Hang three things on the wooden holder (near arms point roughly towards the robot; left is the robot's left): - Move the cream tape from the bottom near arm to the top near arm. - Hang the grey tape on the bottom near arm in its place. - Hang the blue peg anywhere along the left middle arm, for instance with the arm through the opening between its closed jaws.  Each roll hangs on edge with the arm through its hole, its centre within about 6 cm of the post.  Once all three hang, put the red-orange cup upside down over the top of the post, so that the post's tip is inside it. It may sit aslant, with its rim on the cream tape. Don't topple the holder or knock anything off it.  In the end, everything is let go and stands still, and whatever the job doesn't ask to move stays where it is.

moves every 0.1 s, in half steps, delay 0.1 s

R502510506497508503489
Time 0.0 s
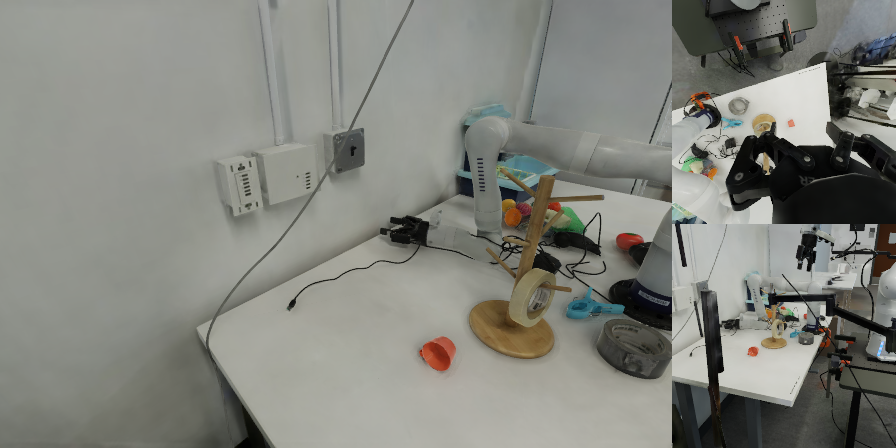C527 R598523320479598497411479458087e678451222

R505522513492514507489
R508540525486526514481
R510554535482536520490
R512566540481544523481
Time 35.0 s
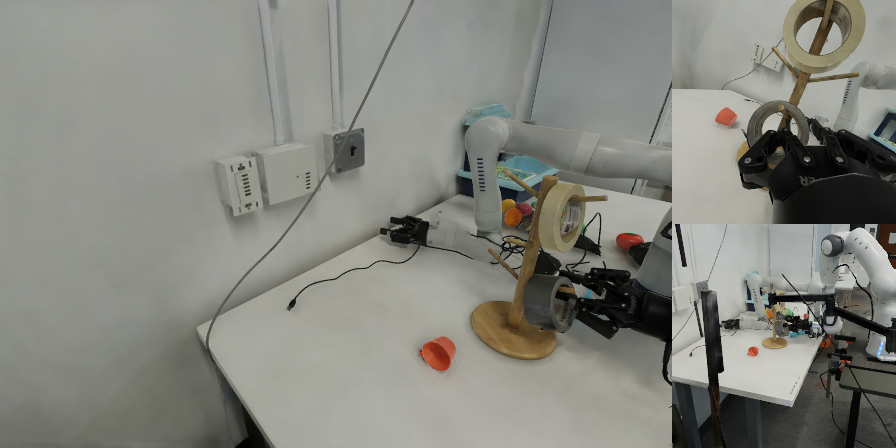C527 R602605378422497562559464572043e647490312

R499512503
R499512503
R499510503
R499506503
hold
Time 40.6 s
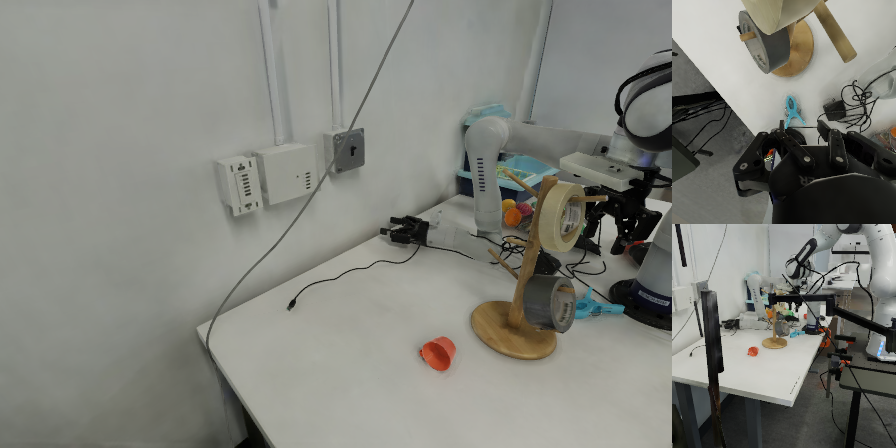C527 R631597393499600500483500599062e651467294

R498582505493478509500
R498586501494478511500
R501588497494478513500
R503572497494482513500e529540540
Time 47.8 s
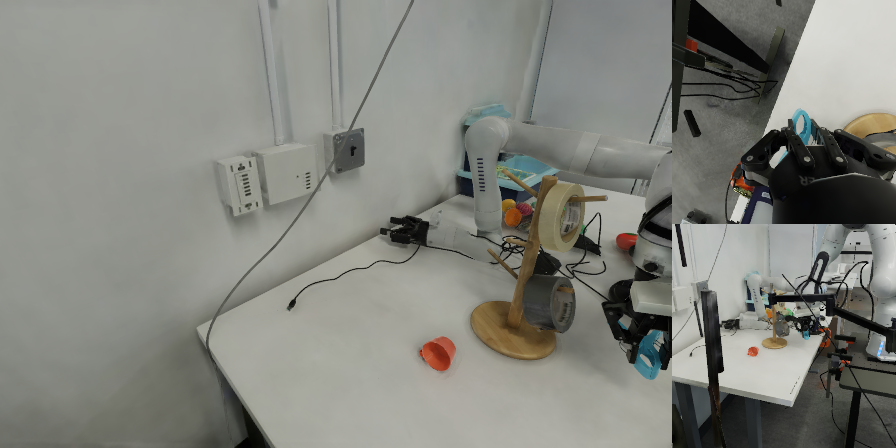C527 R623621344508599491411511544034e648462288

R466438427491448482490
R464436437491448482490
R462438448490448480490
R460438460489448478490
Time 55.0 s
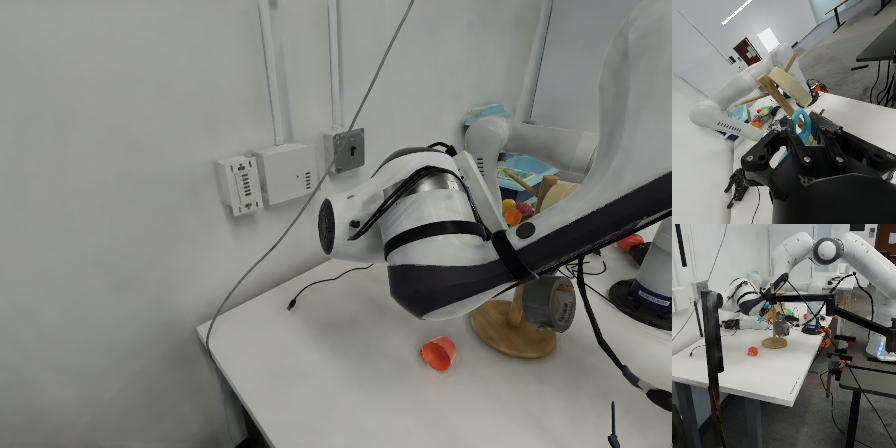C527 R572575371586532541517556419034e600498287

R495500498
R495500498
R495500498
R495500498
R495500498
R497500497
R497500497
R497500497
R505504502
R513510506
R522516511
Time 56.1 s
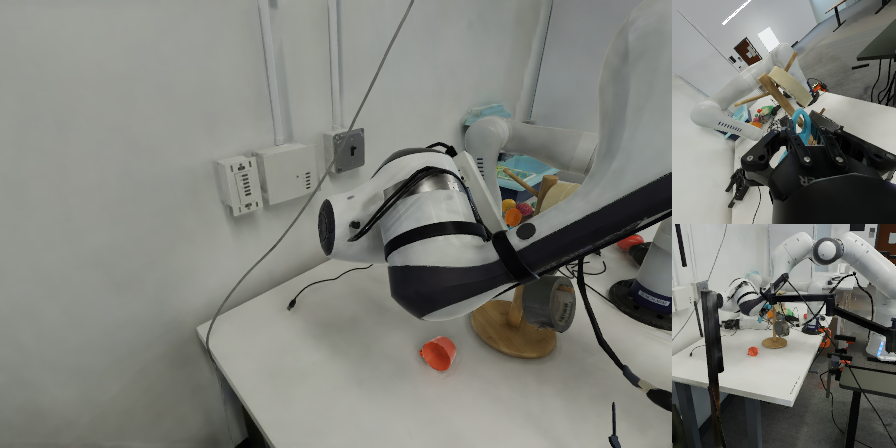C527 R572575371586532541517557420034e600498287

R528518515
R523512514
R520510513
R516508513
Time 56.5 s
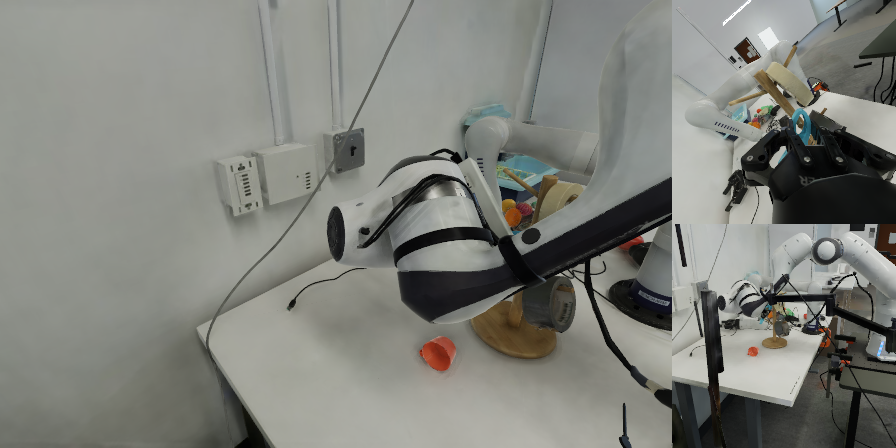C527 R575578373586532541518557420034e601498288

R513508512
R513508510
R511510511
R509512511
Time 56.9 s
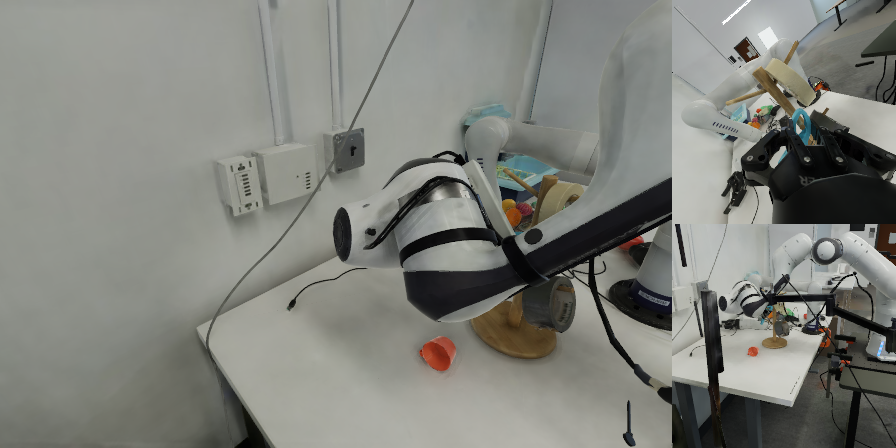C527 R577579375585532541518557420034e602498289

R509512511
R506510510
R503508507
R502508506500500500517
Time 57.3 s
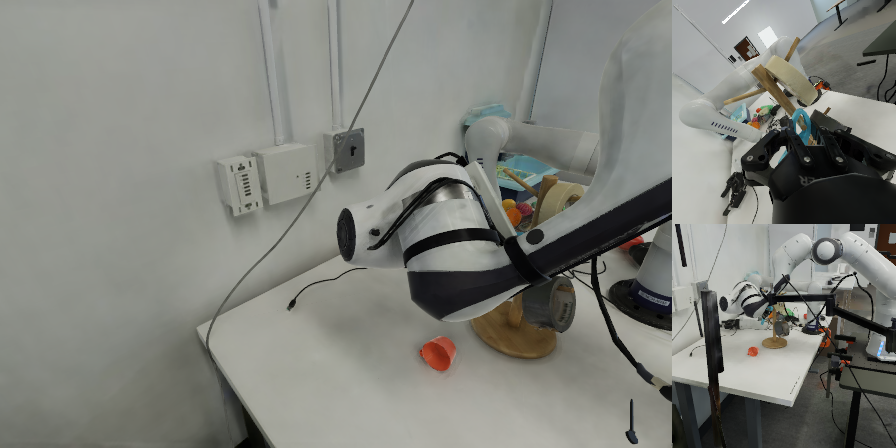C527 R578580376585532541518557420034e602498289

R501506504500500500517
R501506504500500500517
R501506504500502500510
R501506504
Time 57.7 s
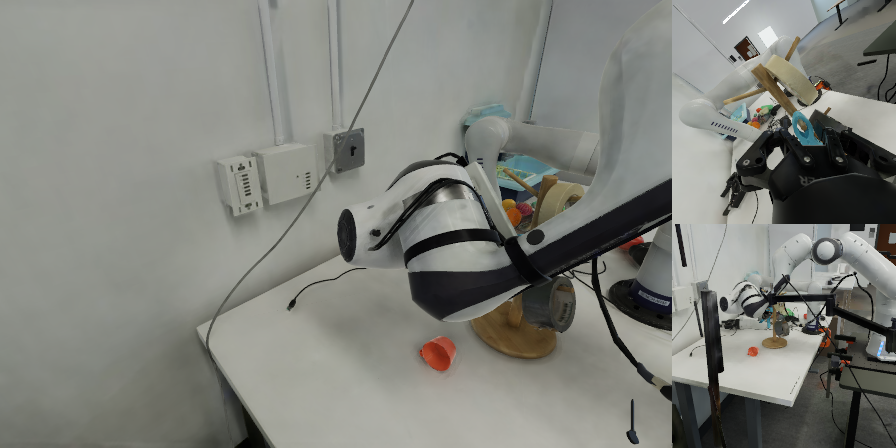C527 R578580376585532541518557420050e602498289

R501506504
R501506504
R501506504
R501506502
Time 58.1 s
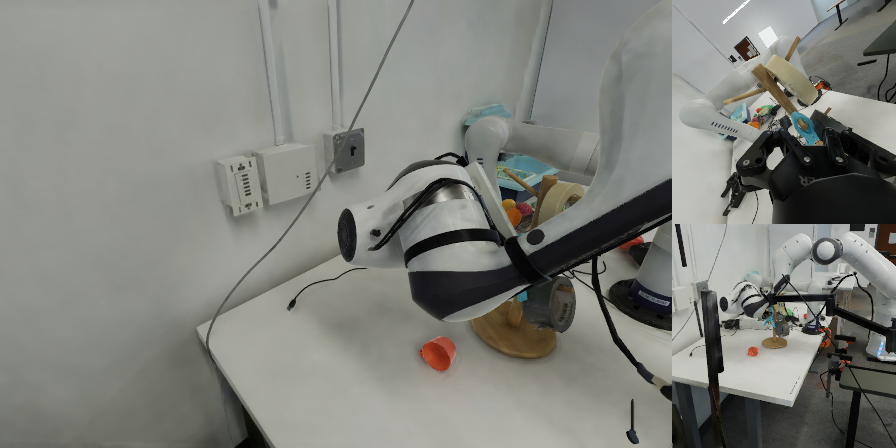C527 R578580376585532541518557420051e602498289

R499506503
R498506501
R496504501
R496504501
R496502501
R496502501
R496502501
R496502501
R496502501
R496502501
R496504501
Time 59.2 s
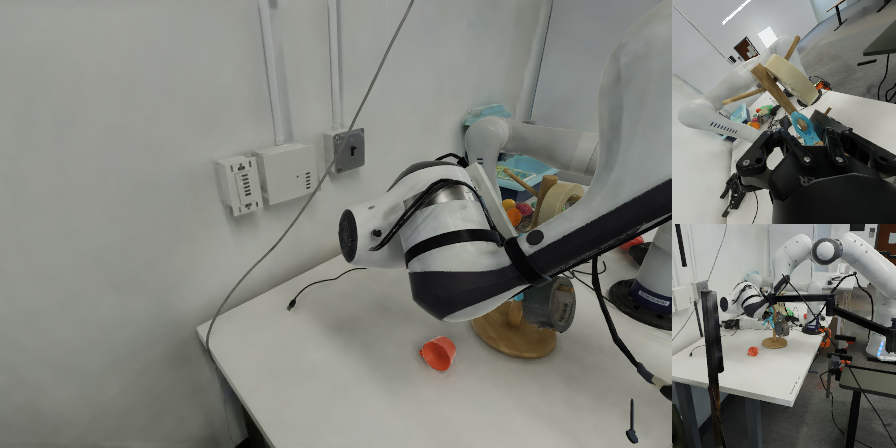C527 R578581376585532541518557420051e602498289

hold
hold
hold
hold
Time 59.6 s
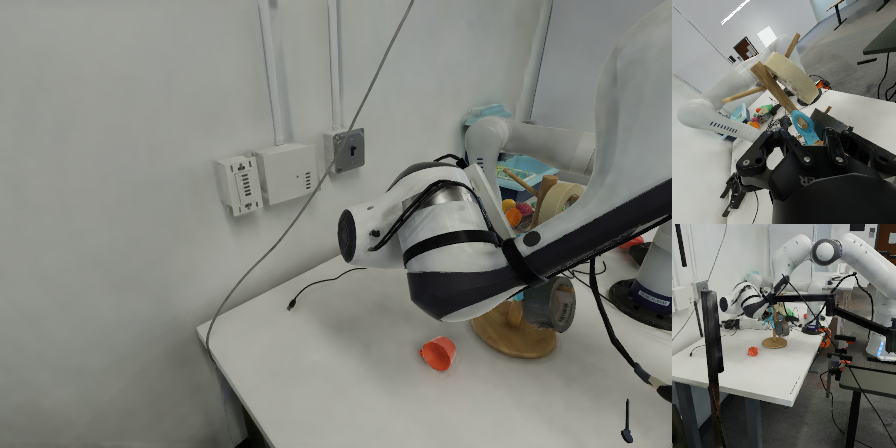C527 R578581377585532541517557420051e602499290

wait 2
R484488487
R470478478
R448466463498498501500
R432460450
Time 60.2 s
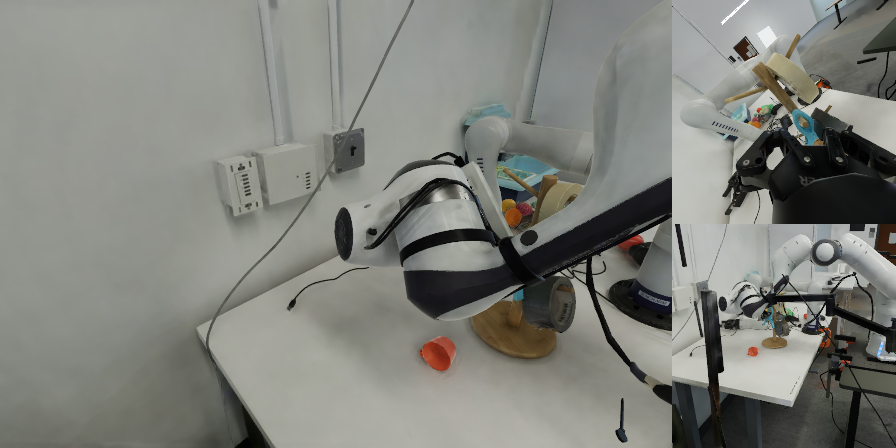C527 R576580376585532541517558420051e602499289

R438464452494498500500
R444488458483490505500
R452514467472482511500
R462536476464476517511
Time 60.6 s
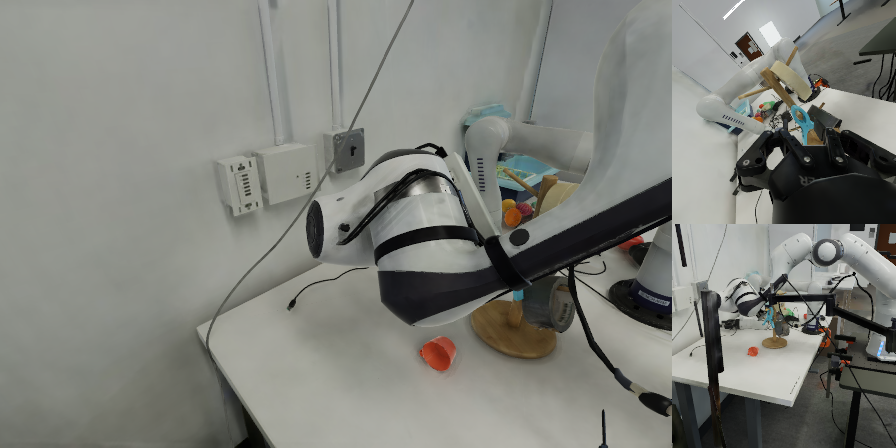C527 R567575371583534544519557420051e599499286

R471546481459470521511
R481548484457468522520
R489548483455466522511
R492546480455466522521
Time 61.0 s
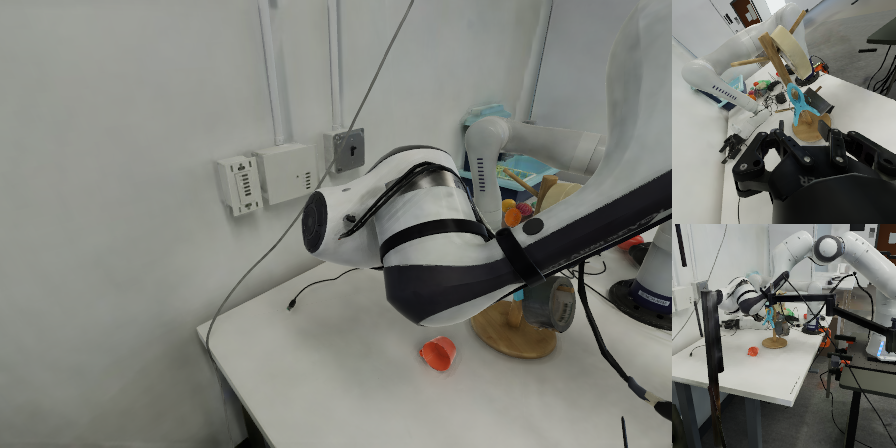C527 R559584370573550547526543414069e602496287

R495546476457464522512
R493546473457464522513
R494546470457464522500
R494546468457464522500
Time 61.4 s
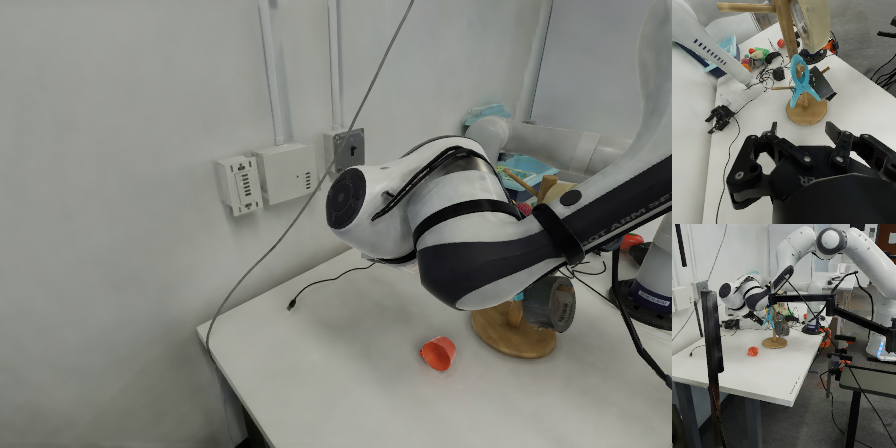C527 R555593370558567546537529412086e609490291

R494546468457464522500
R492546469459464521500
R492546469459464521500
R489548468459462521500
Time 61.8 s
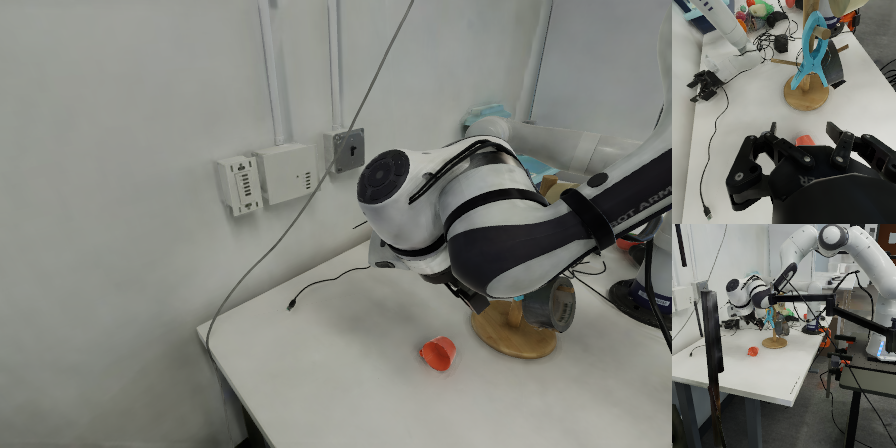C527 R552601370544580541548518414087e614487294

R487550468457462522500
R487552468459464521500
R485552469463468519500e534502525
R488546470470476516500e523504519
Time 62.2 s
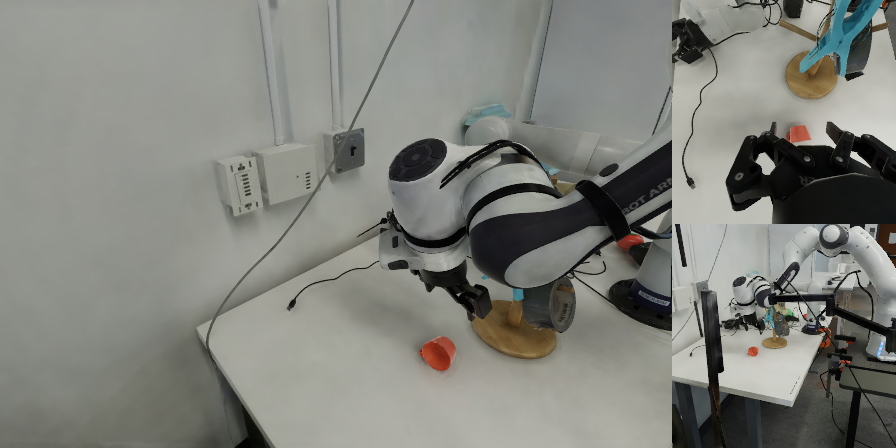C527 R550609368528591530562506422087e621487300

R486542471477480513500
R487536473481482512500
R490530474482484509500
R492526475484488509500
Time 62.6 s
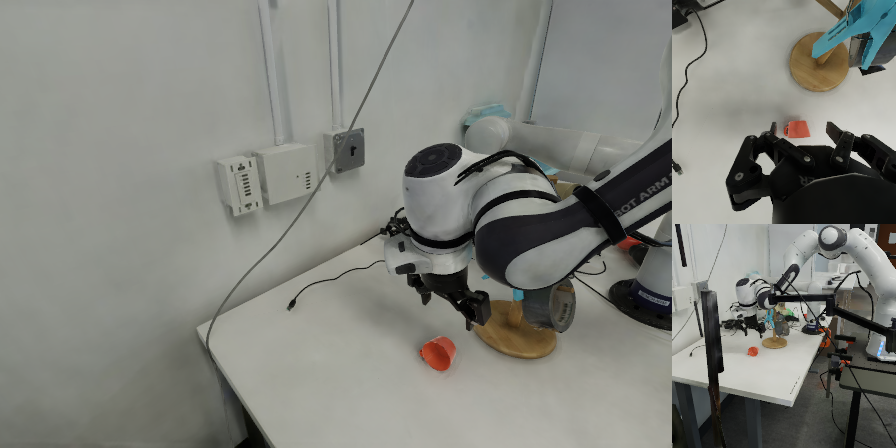C527 R548616367520595522569502427087e623490303

R494516479488490507500
R493514481490492506500
R493516481490492506500
R491518482490492506500
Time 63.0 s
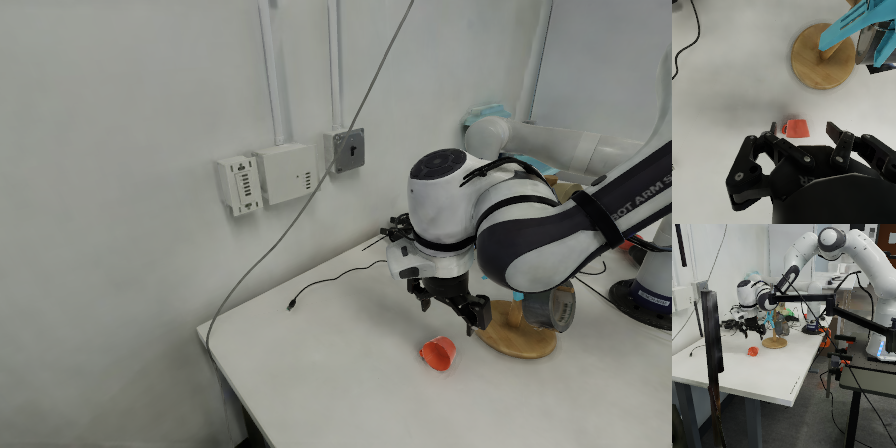C527 R548618367518596519571501430087e624491304

R491518482490492508500
R491514484492494507500
R491508484491496506500
R491502484493496505500
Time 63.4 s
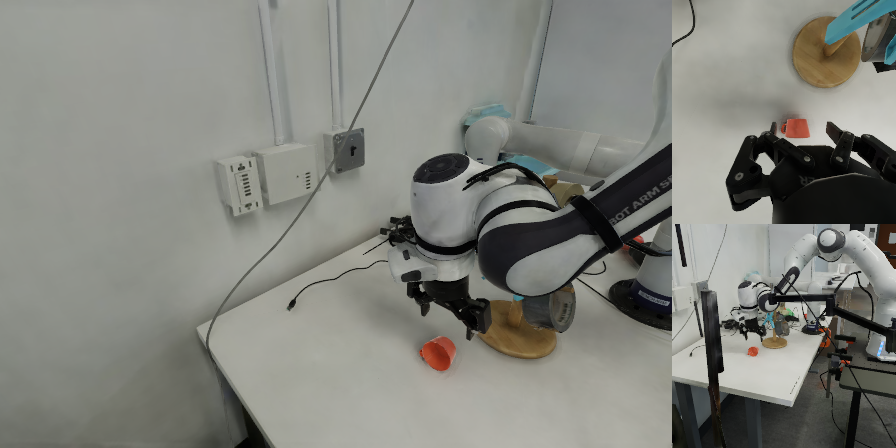C527 R548621366516597517573500431087e625492305

R490500485495496504500
R490498485495496504500
R492500486495496504500
R492500486495496504500
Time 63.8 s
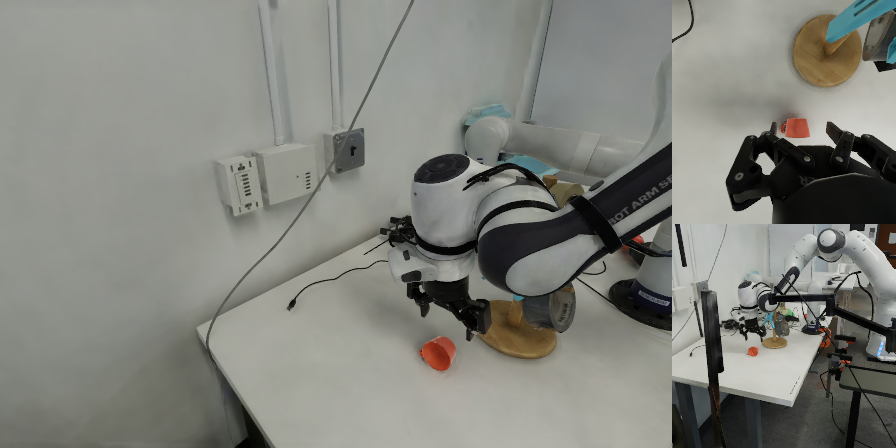C527 R548621366516597517573500431087e625493305

R492500486495498504500
R492500486495498504500
R492500486495498504500
R492500486495498504500
R494500485495498504500
R495500487
R498500490
R501502491
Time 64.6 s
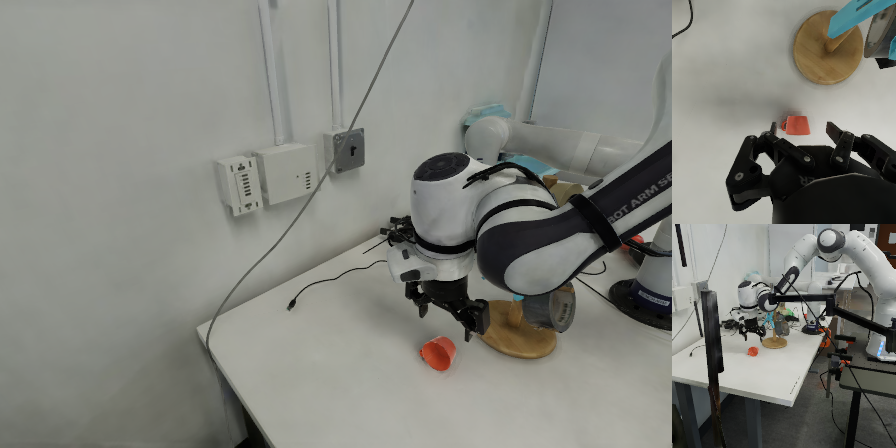C527 R547621366515598516573500432087e625493305

R501502493
R501502493
R501500493
R501500493
R501500491
R501500491
R501500491
R501500491
R501520491
R501540491
R501560491
R500572496500502500500
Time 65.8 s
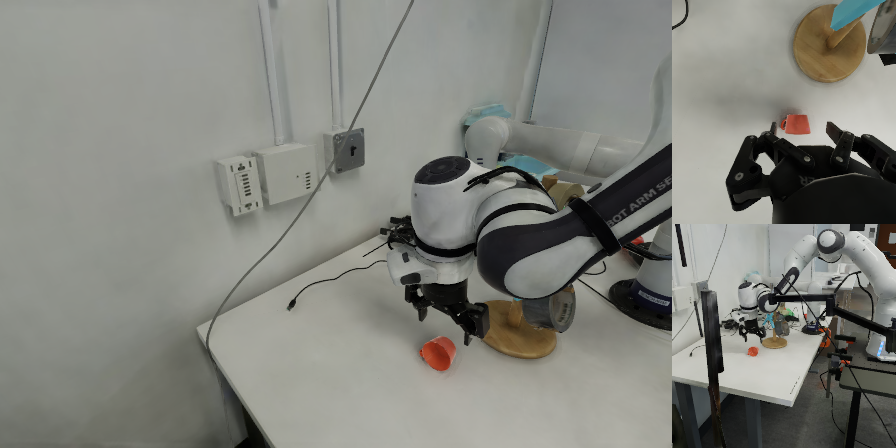C527 R547624364514598514573500432087e625494306

R501566504
R498556512506502498500
R495544515507502497500
R491536516509502496500
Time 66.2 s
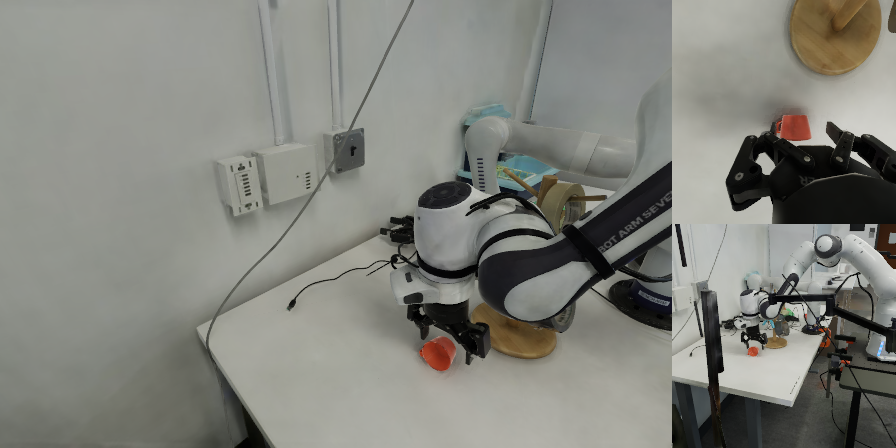C527 R548633362513599511573498431087e624499308

R491522516509500496500
R494512517511500496500
R494506517512500497500
R496502517510500498500
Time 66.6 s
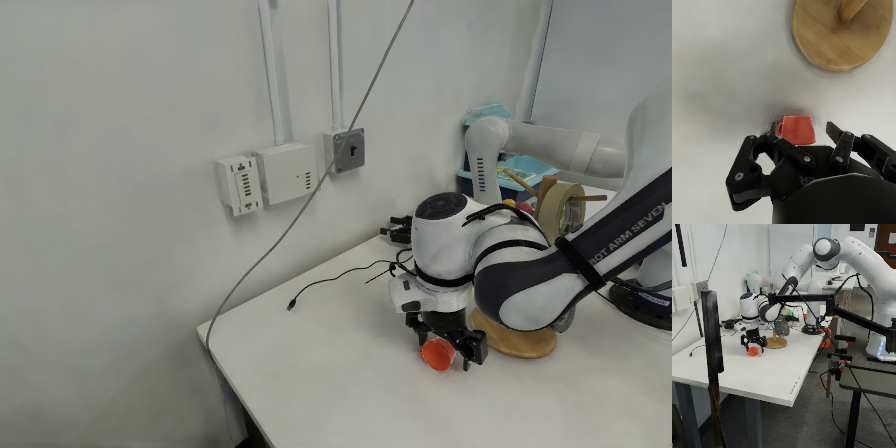C527 R547636362513599510573498431087e623502309

R498502516509500496460
R500502515509502496460
R499502513509500496460
R499502513509500496460
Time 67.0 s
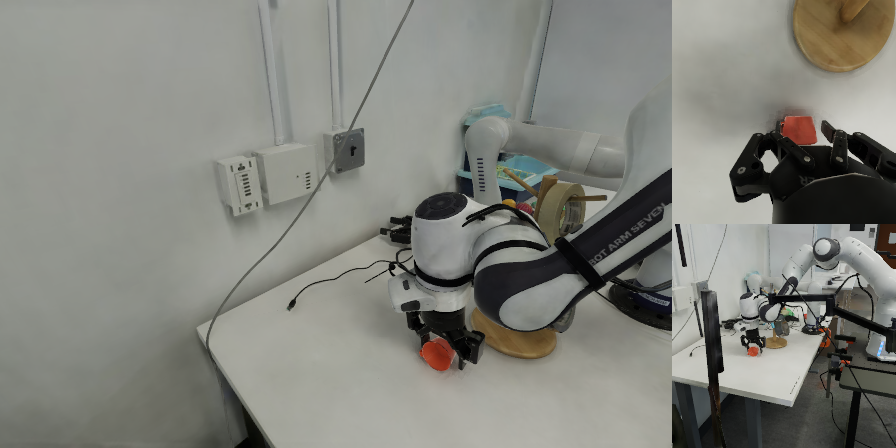C527 R547636362513599511573498431069e623502309

R499502513509500496460
R501502513509500496460
R501502513509500496460
R500502511507502497460
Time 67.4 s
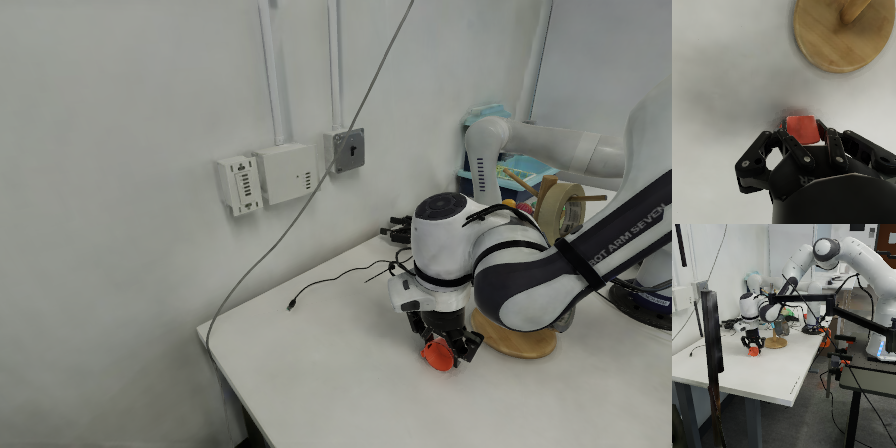C527 R547636363513599512573499431054e623502309

R501502508507502497490
R501502508507502497490
R501502508507500497490
R501502508506500498490
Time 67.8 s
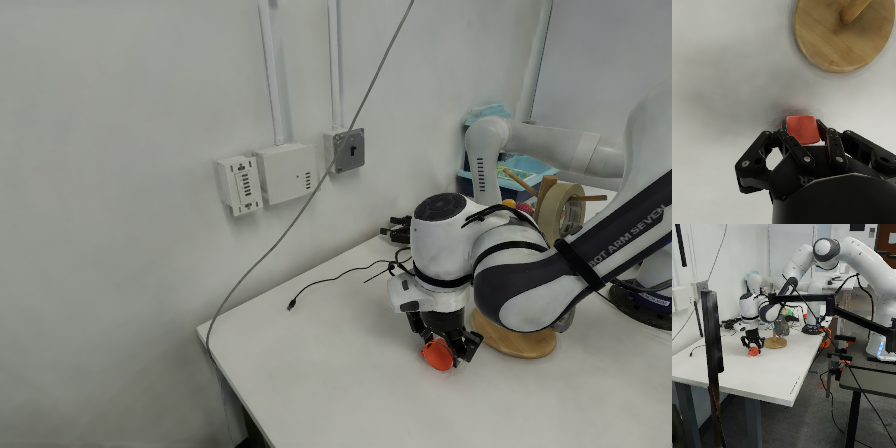C527 R547636363513598512573499431054e623502309

R501478508507498495490
R501454508510498494490
R503414507522490489490
R504378505532482483490
R512352497540478477490
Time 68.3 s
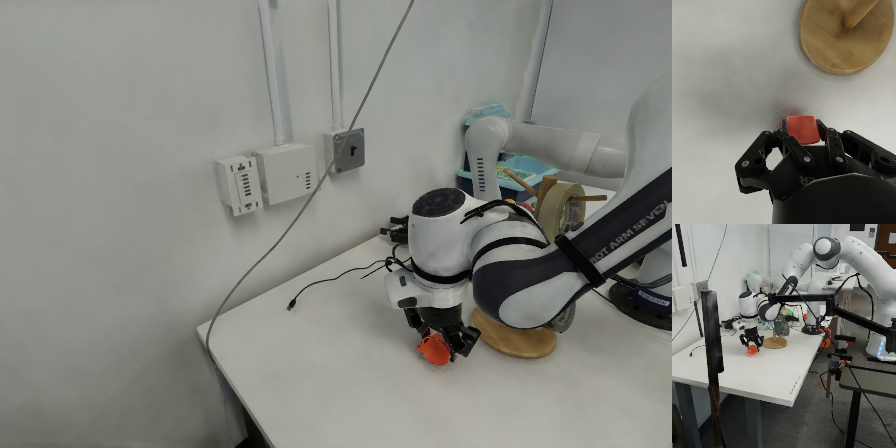C527 R545632365512598517575502433054e622499307

R523340493545476473490
R535336495549476472490
R544336497550476474490e501372396
R553336504550476474490e509378395
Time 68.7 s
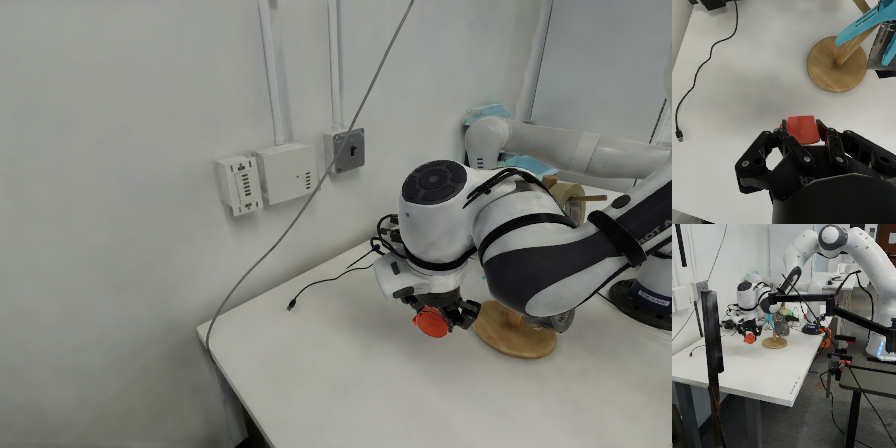C527 R542613365517591537583507445054e620487298

R559336508550476474490
R564334513550476474490
R566336514549476476490
R574338518549476476490
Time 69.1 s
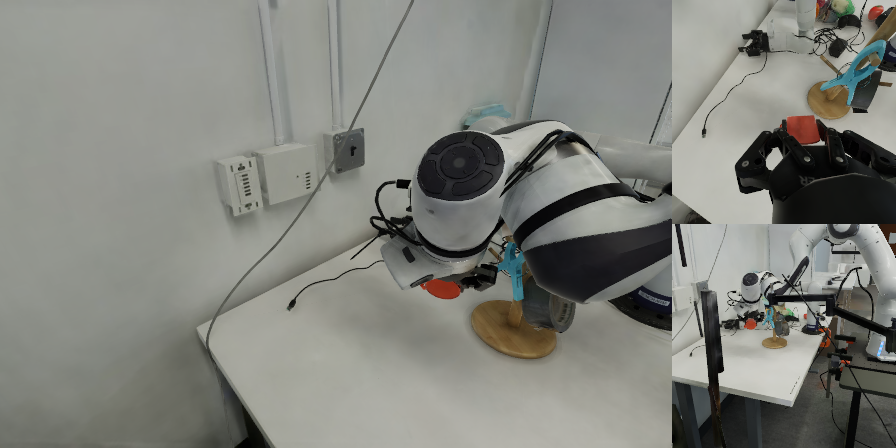C527 R545591368519578559591508460054e622473287

R579340520548476479490
R589344523548476479490
R594346525548476479490
R602352528548476479490
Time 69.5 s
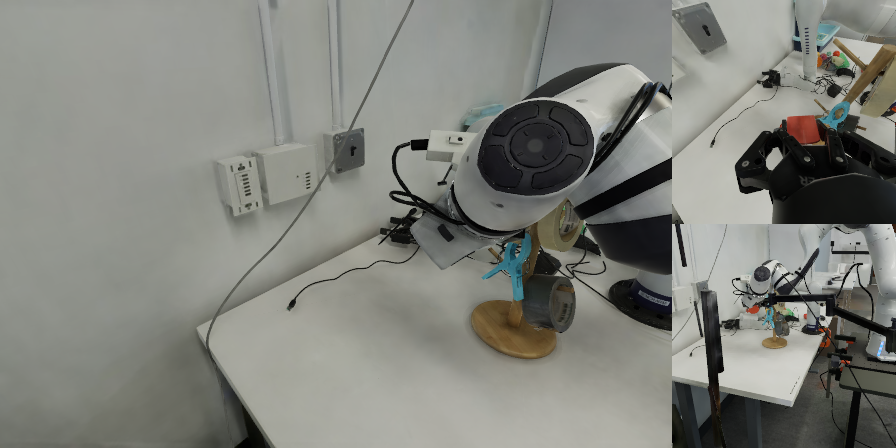C527 R552570373517561577597505475054e628463277

R607360530548476481490
R614370532546474481490
R621380533545474482490
R615404529537476485490
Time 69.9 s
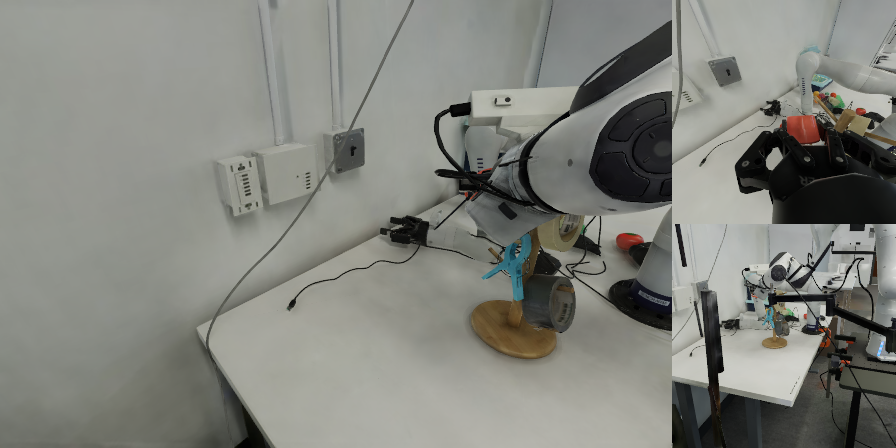C527 R565551381511539591599498489054e636455268

R601426522530478488490
R582444512525482492490
R560458504517486495490
R548470500516488496490
